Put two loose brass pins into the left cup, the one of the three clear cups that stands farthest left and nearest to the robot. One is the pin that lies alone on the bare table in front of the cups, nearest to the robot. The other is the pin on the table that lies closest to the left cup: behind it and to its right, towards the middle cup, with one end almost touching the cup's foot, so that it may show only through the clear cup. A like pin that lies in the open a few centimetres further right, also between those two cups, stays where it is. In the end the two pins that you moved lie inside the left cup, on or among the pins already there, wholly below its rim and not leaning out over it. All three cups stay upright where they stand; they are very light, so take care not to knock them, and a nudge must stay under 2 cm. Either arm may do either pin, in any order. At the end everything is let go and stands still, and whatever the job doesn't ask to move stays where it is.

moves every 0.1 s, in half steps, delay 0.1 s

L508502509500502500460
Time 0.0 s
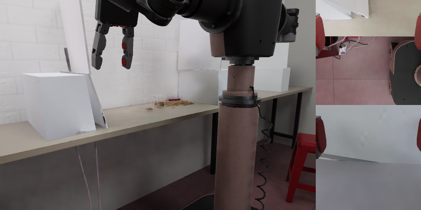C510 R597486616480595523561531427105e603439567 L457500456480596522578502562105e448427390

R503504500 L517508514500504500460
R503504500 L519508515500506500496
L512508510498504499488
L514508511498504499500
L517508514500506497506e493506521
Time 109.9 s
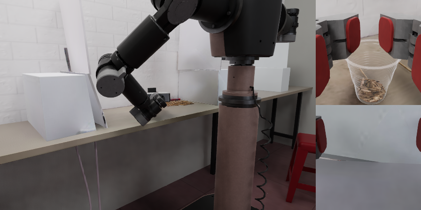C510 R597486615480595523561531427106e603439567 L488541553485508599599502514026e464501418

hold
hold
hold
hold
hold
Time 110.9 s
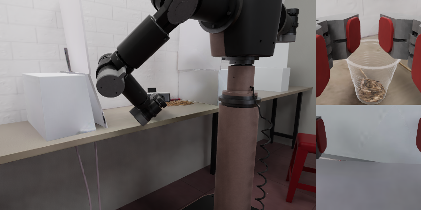C510 R597486615480595523561531427106e603439567 L488541553485508599599502514026e464501418

hold
L500500500500500500505
hold
hold
hold
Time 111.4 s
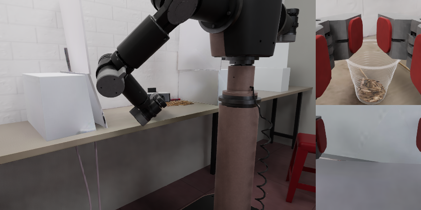C510 R597486615480595523561531427106e603439567 L488541553485508599599502514019e464501418

L498500499500500500507
hold
hold
L500502500500500500507
hold
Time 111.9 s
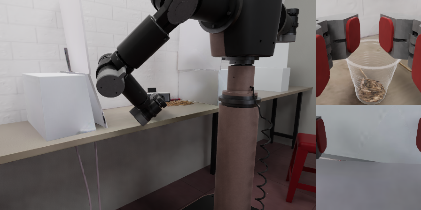C510 R597486615480595523561531427106e603439567 L488541553485508599599501514026e464501418

hold
L500500500500500500505
hold
hold
hold
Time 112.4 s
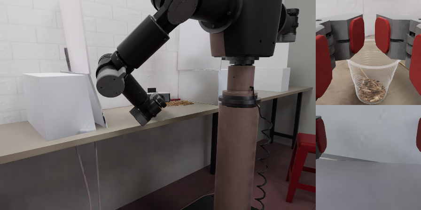C510 R597486615480595523561531427106e603439567 L488541553485508599599501515022e464501418

hold
hold
hold
L500500500500500500507
hold
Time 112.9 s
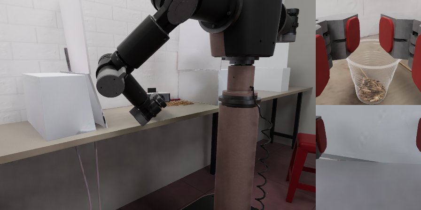C510 R597486615480595523561531427106e603439567 L488541553485508599599501515027e463501418

L499488502495500496485
L497476503492498491490
L496480502494498492500
L493484505487498484507
L487480510478496477500
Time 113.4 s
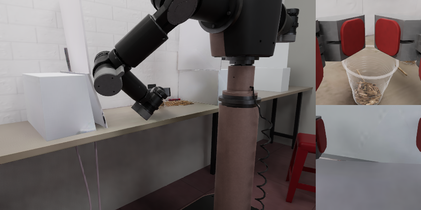C510 R597486615480595523561531427106e603439567 L488539553486516598599496515008e461499417

L482478516478494474500
L485486519477496471506
L481494520476496472500
L481496520478496474500
L482498522478496474500
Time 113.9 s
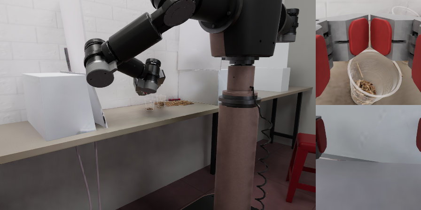C510 R597486615480595523561531427106e603439567 L483538557489541591595477522007e454488420

L479498522476496472500
L479498522478496474500
L479498522478494474500
L481506520478494474500
L485510519478496474500
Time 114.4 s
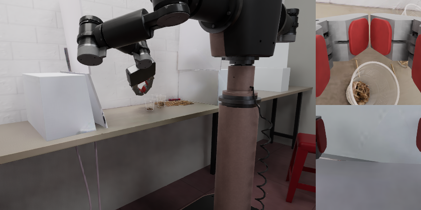C510 R597486615480595523561531427106e603439567 L478540563500564577584458535008e448467431

L489516514476496475500
L491516511476496475500
L495508506486496486500
L495508503487496487500
L500518500484498482500
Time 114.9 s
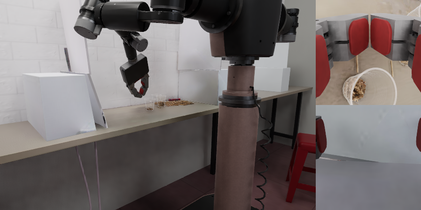C510 R597486615480595523561531427106e603439567 L476544564510575565575451544008e451450441

L495504506490496487500
L506504505493496489500
L506512502490498487500
L504516501486498483500
L509512502486496483500
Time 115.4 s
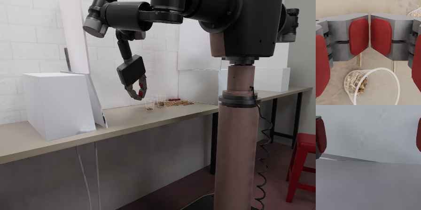C510 R597486615480595523561531427106e603439567 L475548564517580557569449552008e456448448

L507508504490496487500
L506510502495498493500
L504512501497500495500
L503512500
L503510503498498496500
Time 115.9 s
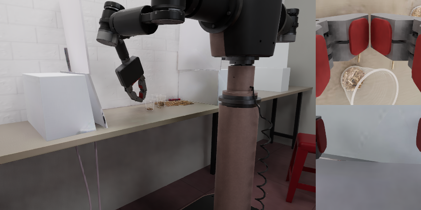C510 R597486615480595523561531427106e603439567 L476551564523583551564447556008e461454454

L503508500
L503508500497500497500
L503508500
L504506501498500496500
L500506500
